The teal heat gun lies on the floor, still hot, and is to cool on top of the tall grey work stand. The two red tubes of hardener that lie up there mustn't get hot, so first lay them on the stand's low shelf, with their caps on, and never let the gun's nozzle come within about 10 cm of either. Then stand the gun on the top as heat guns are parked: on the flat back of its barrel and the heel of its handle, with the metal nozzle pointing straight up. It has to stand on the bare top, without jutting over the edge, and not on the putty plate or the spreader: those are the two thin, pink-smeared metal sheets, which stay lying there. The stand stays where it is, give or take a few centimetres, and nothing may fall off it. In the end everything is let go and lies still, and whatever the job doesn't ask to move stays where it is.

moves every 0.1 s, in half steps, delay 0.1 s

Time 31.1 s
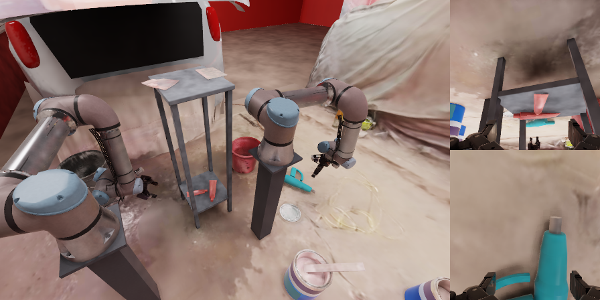C540 R650775505467594497442478422087 L393731436579560515482500598088

R406502503503502503500
R386524505
R373544504
R380568502
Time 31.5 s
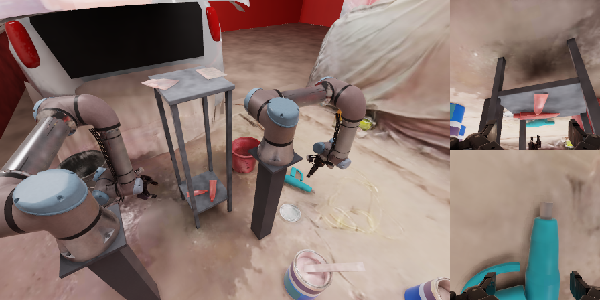C540 R640776505466594498442478422087 L393731436579560515482500598088

R386588499
R410598499
R430604499
R452594500
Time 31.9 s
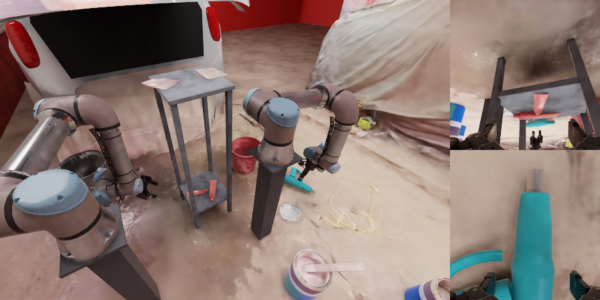C540 R627785505466594498442478422087 L393731436579560515482500598088

R463582499
R474564499
R480548500
R487528500500500500460
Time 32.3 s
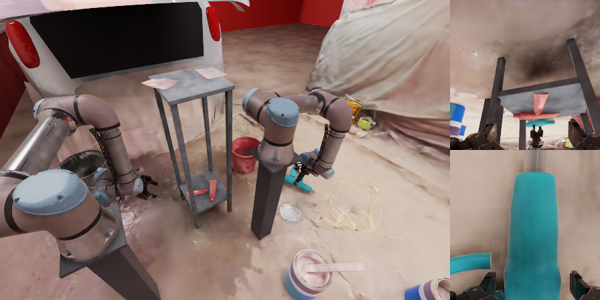C540 R622795505466594499442478422087 L393731436579560515482500598088

R491512500500500500460
R496504500502500501460
hold
R497500501502500501460
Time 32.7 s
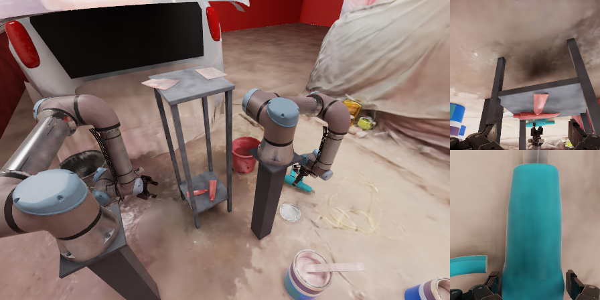C540 R621798505466594499442478422076 L393731436579560515482500598088

R498500499499500502460
R500500500499500502460
R500500500499500502460
hold
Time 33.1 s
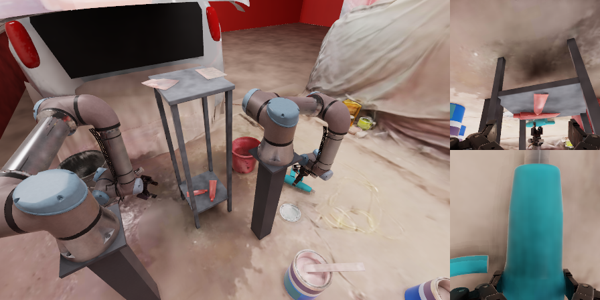C540 R621798505466594499442478422072 L393731436579560515482500598088

hold
hold
hold
hold
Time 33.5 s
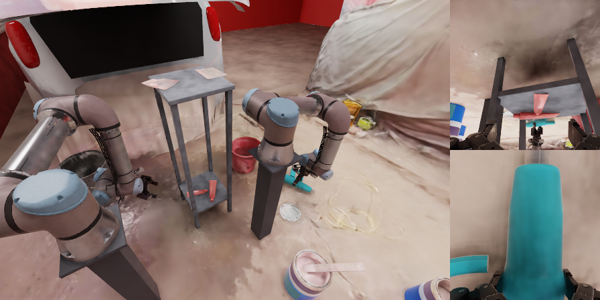C540 R621798505465594498442477422072 L393731436579560515482500598088

R500482500
R500464500501500498490
R500424500
R507386503
R504344502498502499490
R499314497493506501490
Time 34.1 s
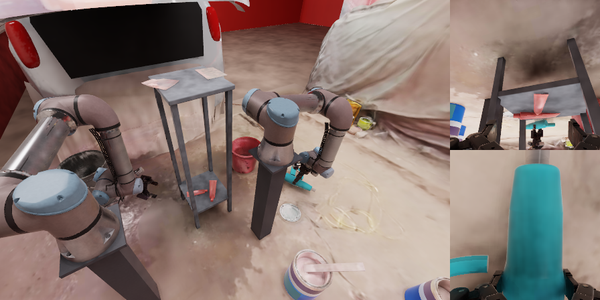C540 R620791505465594498442477422072 L393731436579560515482500598088

R490292493486512507490
R482280487480516511490
R471274482472522514490
R466272478467524515490
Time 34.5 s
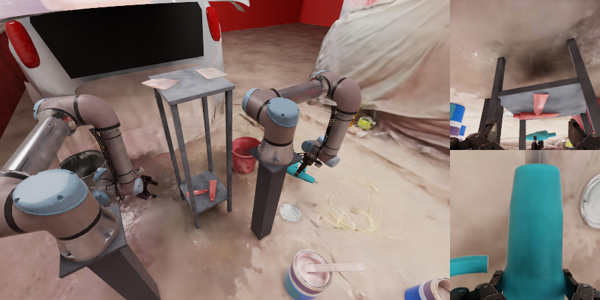C540 R619768504463593495439472426072 L393731436579560515482500598088

R459272475463528518490
R455272473460530519490
R452274471458532520490
R449274468455534521490
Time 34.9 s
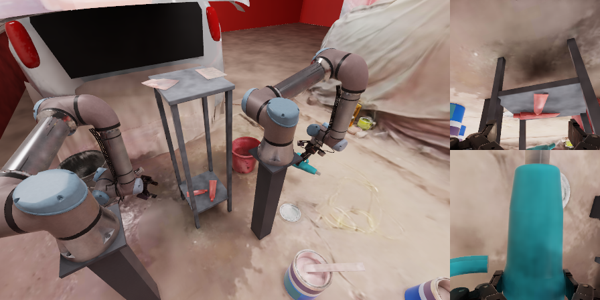C540 R614741501455588487434457438072 L393731436579560515482500598088

R447274467455534521490
R445274466452534522490
R445274466452534522490
R443274465452534522490
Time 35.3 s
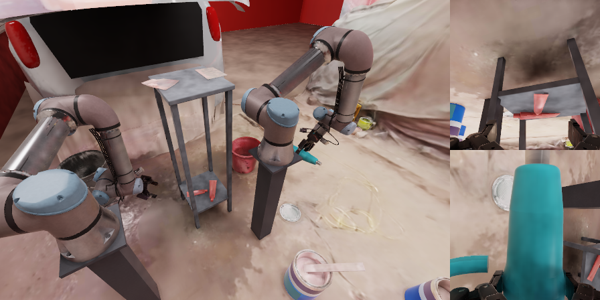C540 R608714497444580478432440457072 L393731436579560515482500598088

R443274465452534522490
R442274463452534522490
R442274463452536522490
R442276463452536522490
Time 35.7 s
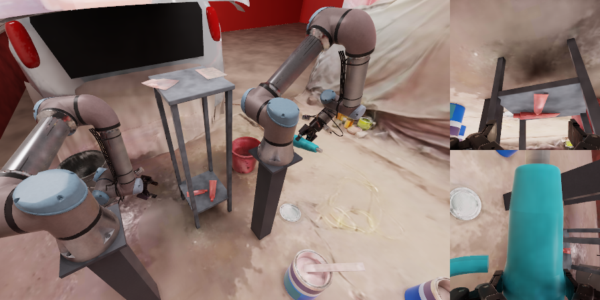C540 R601687493433569472434428480072 L393731436579560515482500598088

R441276464452536522490
R441276464452534522490
R439276465452534522490
R439276465452532522490
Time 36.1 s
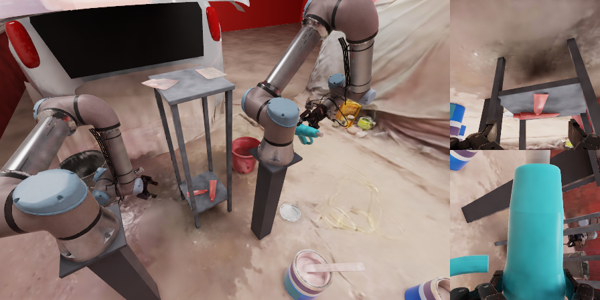C540 R594661489423556470440420505072 L393731436579560515482500598088

R436276466453532520490
R434276467451532520490
R430278470452532518490
R425280472452530518490
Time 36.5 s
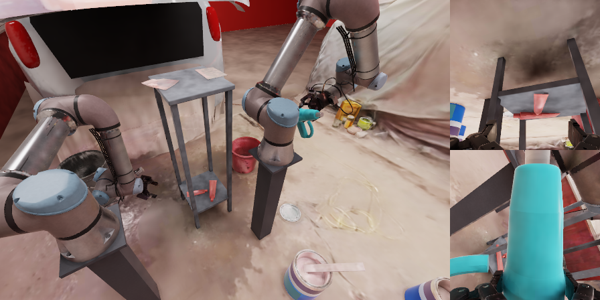C540 R587634485414543471450418529072 L393731436579560515482500598088

R418284473455528517490
R412286475456526515490
R402292479457524511490
R391296483456522509490
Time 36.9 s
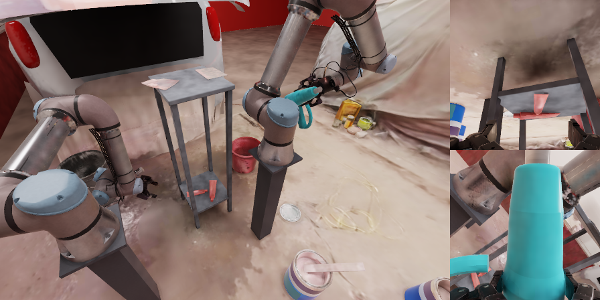C540 R577608482408531475460423549072 L393731436579560515482500598088

R378306488459518503490
R365312493461514500490
R351326500465508495490
R338336503467504491490
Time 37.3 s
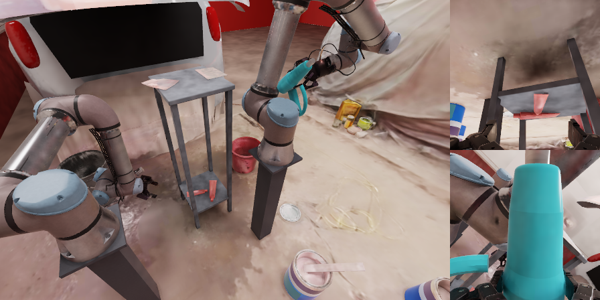C540 R564585480406525478466432565072 L393731436579560515482500598088

R329354508471498487490
R324366510473494483490
R325384512476492480490
R327396513480490477490
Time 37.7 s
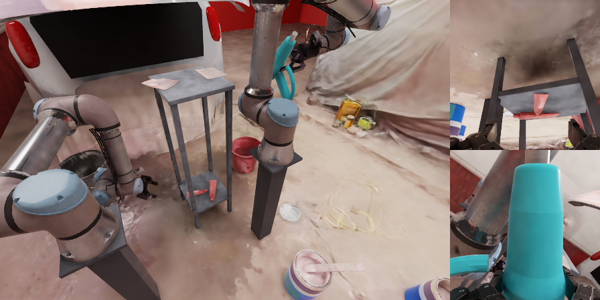C540 R544566481407526474464442573072 L393731436579560515482500598088

R329406514482488476490
R330412515485488475490
R327416513484486477490
R323416512484488477490
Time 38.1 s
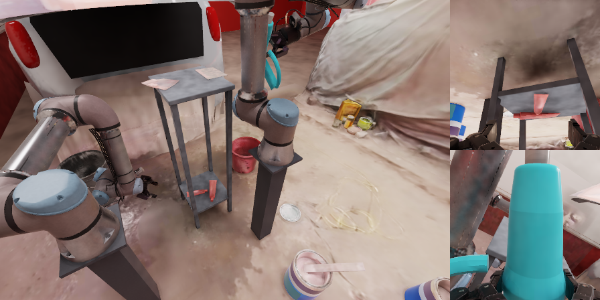C540 R524555484411533468455452576072 L393731436579560515482500598088

R311418508480488477490
R302420506475490478490
R291432501469494481490
R282444497464496483490
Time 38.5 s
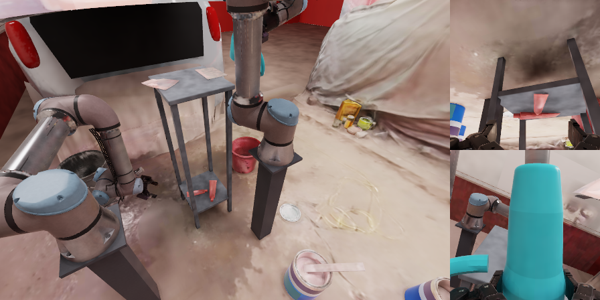C540 R502545486416538461447463577072 L393731436579560515482500598088

R276466490457502489490
R273486487451506491490
R279508483450508495490
R286522482452510495490
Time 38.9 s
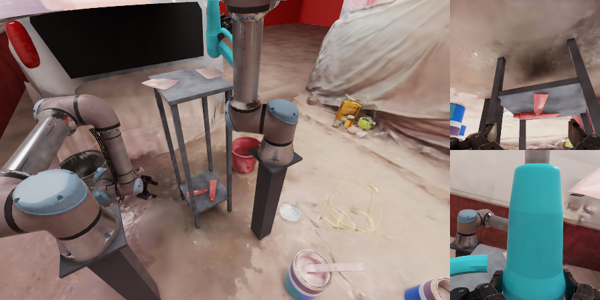C540 R476541485418535454446480582072 L393731436579560515482500598088

R311532482461508498490
R335538482470506497490
R368544475480504500490
R397548471489502499490
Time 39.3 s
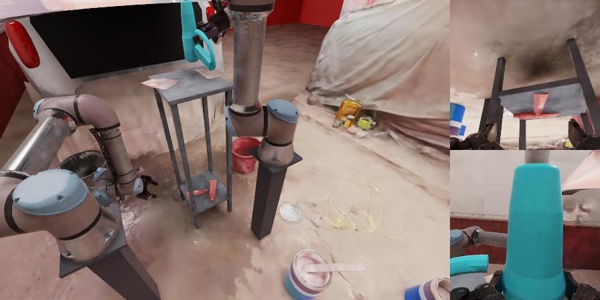C540 R452544484417528452449495586072 L393731436579560515482500598088

R427548473
R449546477
R470534484
R483522490
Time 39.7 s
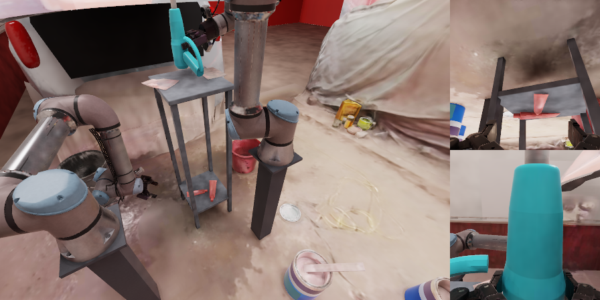C540 R442550481417526451449498586072 L393731436579560515482500598088

R490512493
R495506496
R496502498
hold
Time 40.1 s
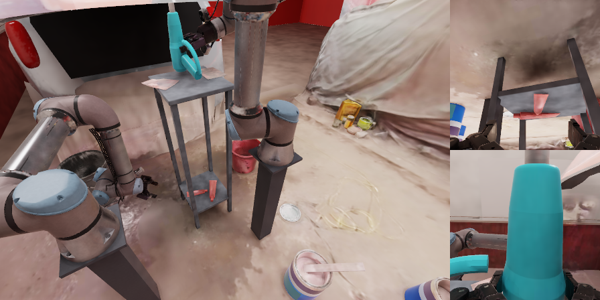C540 R441552480417526451449498586072 L393731436579560515482500598088

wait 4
R500500500
R500502500
R500504500
R500506500
R500508500
R500510500
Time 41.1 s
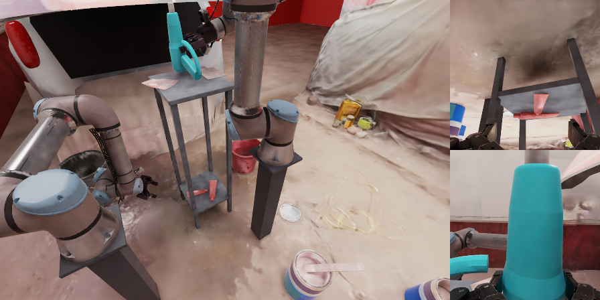C540 R440552480417527452449498586072 L393731436579560515482500598088

R500508500
R500510500
R500510500
R500510500
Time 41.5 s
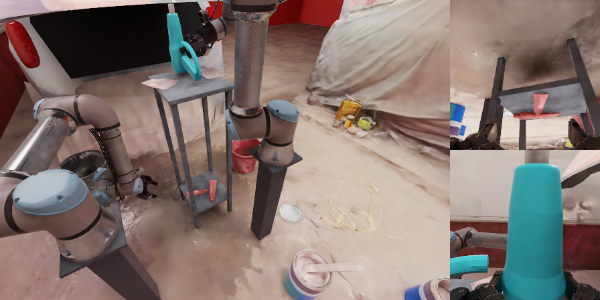C540 R440553480417527452449498586072 L393731436579560515482500598088

R500510500
R500510500
R500512500
R500512500
